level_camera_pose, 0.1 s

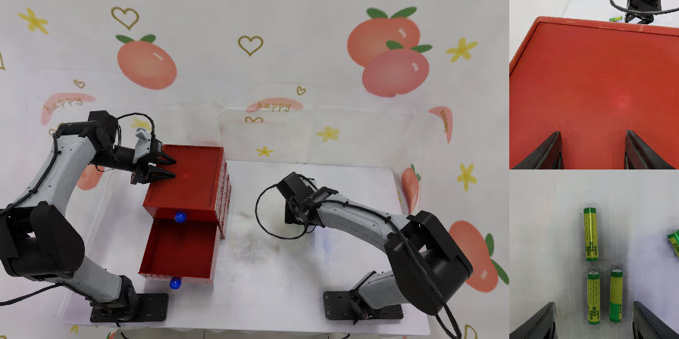R 117 816 342, 0 94 35, 100 2 -7, 49. L -239 637 400, 83 55 9, 11 1 -99, 41. Camera 866, -2 85 52, 100 2 0
R529704336500594535600502493049 L440659350583555509511501401041

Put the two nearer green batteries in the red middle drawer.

R531712335504594533600499491050 L440661350582557508511499401040
